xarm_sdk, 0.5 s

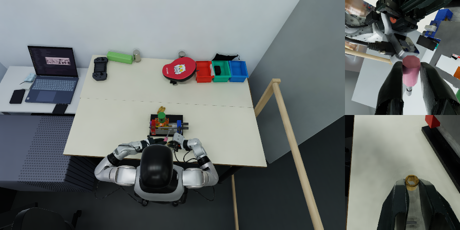R 239 -33 38, 16 85 -50, 97 -24 -10, 14. L 213 -6 144, 35 -88 -31, 79 46 -40, 17. Camera -155 -40 1126, 48 0 -88, 3 -100 2
right.set_servo_cartesian([238.7, -33.3, 37.9, -168.5, -59.3, 66.2])
right.set_gripper_position(141)
left.set_servo_cartesian([212.9, -6.0, 144.3, -127.9, 59.2, 167.8])
left.set_gripper_position(173)

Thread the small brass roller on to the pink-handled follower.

right.set_servo_cartesian([228.1, -66.4, 150.0, -126.0, -55.6, 32.2])
right.set_gripper_position(0)
left.set_servo_cartesian([212.9, -6.0, 144.3, -128.0, 59.1, 167.7])
left.set_gripper_position(0)
